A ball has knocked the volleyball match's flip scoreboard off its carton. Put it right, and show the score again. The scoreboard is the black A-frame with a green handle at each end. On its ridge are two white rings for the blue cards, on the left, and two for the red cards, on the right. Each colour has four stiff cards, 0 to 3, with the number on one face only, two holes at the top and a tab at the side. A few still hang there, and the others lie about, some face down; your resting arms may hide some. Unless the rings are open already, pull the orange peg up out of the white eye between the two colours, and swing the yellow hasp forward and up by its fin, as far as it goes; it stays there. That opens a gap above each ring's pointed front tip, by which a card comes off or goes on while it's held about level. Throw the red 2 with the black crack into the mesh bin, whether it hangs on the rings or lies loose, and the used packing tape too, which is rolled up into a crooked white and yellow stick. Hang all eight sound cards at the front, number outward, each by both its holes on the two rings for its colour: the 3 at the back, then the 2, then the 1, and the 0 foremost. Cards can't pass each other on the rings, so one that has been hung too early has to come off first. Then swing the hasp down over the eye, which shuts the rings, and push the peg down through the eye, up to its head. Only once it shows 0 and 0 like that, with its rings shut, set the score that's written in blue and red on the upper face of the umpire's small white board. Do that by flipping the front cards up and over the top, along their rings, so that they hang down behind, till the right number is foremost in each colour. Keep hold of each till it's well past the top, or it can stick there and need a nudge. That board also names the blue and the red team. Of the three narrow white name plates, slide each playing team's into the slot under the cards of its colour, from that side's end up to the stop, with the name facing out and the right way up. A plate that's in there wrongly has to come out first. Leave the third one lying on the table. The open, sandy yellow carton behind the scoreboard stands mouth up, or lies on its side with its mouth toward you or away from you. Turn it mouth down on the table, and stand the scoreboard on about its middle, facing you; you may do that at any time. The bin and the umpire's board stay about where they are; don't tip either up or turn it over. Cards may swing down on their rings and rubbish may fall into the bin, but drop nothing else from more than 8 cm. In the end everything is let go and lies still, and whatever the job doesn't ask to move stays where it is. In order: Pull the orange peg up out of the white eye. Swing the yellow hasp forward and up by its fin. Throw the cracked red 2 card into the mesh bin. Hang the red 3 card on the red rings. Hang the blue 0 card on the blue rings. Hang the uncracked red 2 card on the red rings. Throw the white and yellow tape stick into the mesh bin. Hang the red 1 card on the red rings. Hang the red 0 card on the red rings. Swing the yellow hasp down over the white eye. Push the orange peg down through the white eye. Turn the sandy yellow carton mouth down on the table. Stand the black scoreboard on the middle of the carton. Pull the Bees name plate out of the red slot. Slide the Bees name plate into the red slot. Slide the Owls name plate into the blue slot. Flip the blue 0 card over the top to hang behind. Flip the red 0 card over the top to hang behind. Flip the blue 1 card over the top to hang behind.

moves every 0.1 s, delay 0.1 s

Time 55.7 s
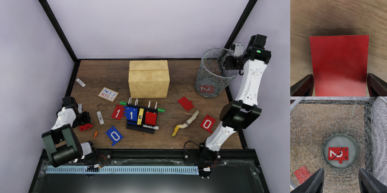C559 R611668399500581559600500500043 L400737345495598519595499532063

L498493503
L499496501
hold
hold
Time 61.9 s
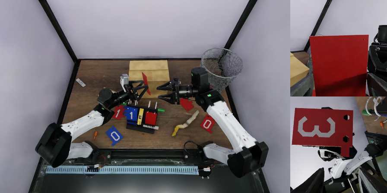C559 R512661350404526512519587455043 L498662365589483543529450419063

R496510498496500499500
R497510499497500499500
R499506500
R500504500
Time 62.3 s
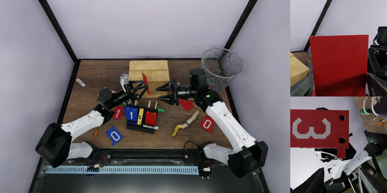C559 R512663350404527511519586452043 L498662365589483543529450419063

hold
hold
hold
hold
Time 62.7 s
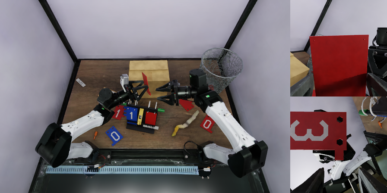C559 R512664350405528511519586452043 L498662365589483543529450419063

R496500501500499501500
R493501502500500502500
R489502503499500503500
R488502504499500503500
R491499504500500503500
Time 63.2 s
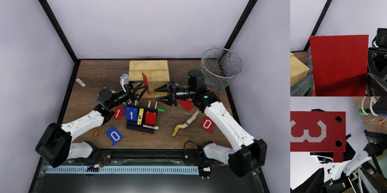C559 R509665350404527510519585451043 L498663365589483543530450419063

R494497505
R497497503
R498497502
R497499502
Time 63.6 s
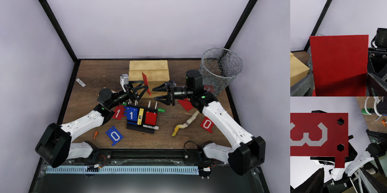C559 R507665351404525510517586451043 L498662365589483543530450419063

R496500502
R494501502
R492502502
R494501502
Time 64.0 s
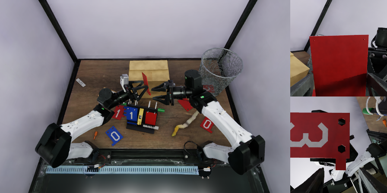C559 R506665351403524509517586451043 L498662365589483543530450419063

R494501502
R495501503
R496500502
R497500502
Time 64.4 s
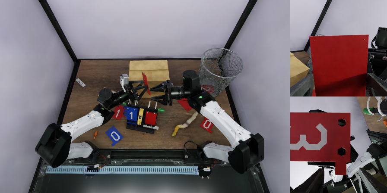C559 R504665351403524509517586451043 L498662365589483543530450419063

hold
hold
hold
R500500501500501500460
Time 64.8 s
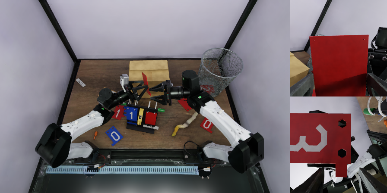C559 R504665351404524510517586451043 L498662365589483543530450419063

R500500501500501500460
R500500500500500500476
R500500500500500500488
R500500500500500500488
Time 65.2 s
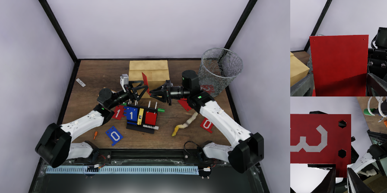C559 R504665351404524510517586451014 L498663365589483543530450419063

R500500500500500500488
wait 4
L500500500501500500516
L500500500501500500516
L500500500501500500515
hold
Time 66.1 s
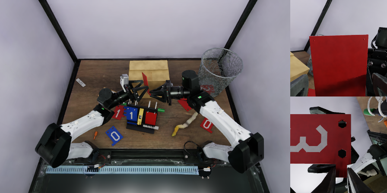C559 R504665351404525510517586451014 L498663365589483543530450419077

hold
hold
hold
hold
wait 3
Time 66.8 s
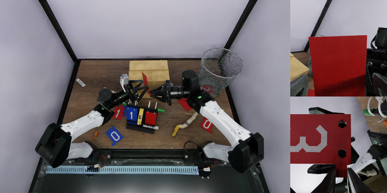C559 R504665351404525510517586451014 L498662365589482543530450418077

R506499499 L490503495
R511498498501499500490 L479505490
R514499495505497498490 L465507487501500503500
R515500492508495497490 L457503488503501505500
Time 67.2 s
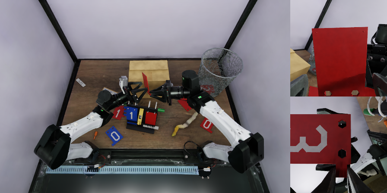C559 R505666352404525510517586451014 L494665362589483543530451418077

R513499490509494497490 L464503492503501506500
R509498487513492496490 L466511495502504512500
R506498485516490495490 L467520497502505517500
R505496487516490495490 L468522500501505517500
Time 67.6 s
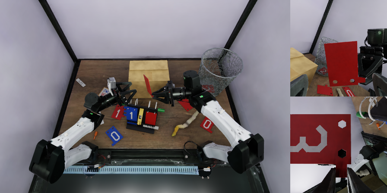C559 R507670350405530507524588458014 L481663361589485543534460415077

R504494486519488495490 L467519498502506518500
R502495486520487494490 L467517496503508519500
R501497487518488494490 L470512497503507517500
R501500487517488493490 L467508496505507518500
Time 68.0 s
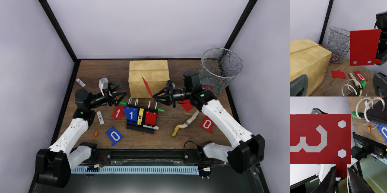C559 R508670348406535504533591475014 L468668364590498544541470414077

R501502487518487493490 L467510493505509519500
R501501488517488494490 L469510493503508516500
R502502489518488493490 L466514494502508516500
R502503489519488492490 L466521491500509516500
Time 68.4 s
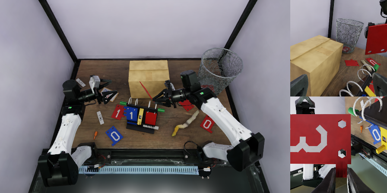C559 R508672345408540499540591492014 L457667365590510542543488411077

R502501490517490493490 L470519490499508513500
R502503489519488492490 L468517487500507513500
R503505489520487491490 L468513484502508513500
R503505488523485490490 L478507482501507508500
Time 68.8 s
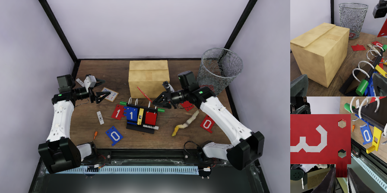C559 R508675342411546497546588508014 L449672368589522541542497410077

R503506488524484489490 L488503481499506503500
R504506488524484488490 L498499480498505500500
R505506488524483488490 L503496483497503498500
R506507489524483488490 L502493490496501497500
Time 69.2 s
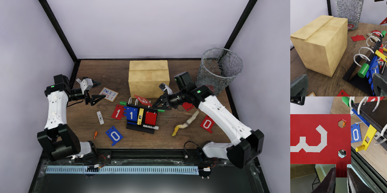C559 R507677339417556494551579532014 L444675365589528537537504407077

R507507489524483488490 L500492493496500496500
R506507489524483488490 L500492495495500496500
R506506490524483488490 L500493496495499496500
R507506491524483488490 L501496496495499496500
